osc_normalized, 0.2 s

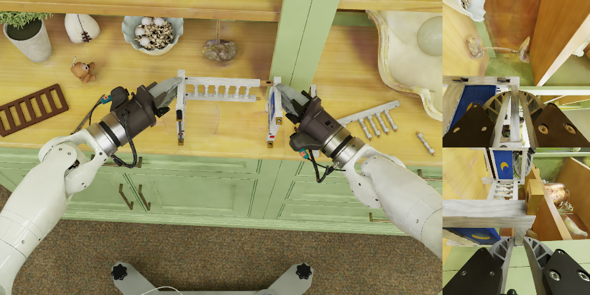R 608 -156 159, 71 70 4, 0 -6 100, 12. L 609 67 186, 66 -75 -2, 1 -1 100, 12. Camera 85 -26 1048, 40 0 -92, 0 -100 0

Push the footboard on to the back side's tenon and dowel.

[0.000, 0.019, 0.002, 0.000, 0.000, 0.000, 1.00, 0.000, 0.000, 0.000, 0.000, 0.000, 0.000, 1.00]
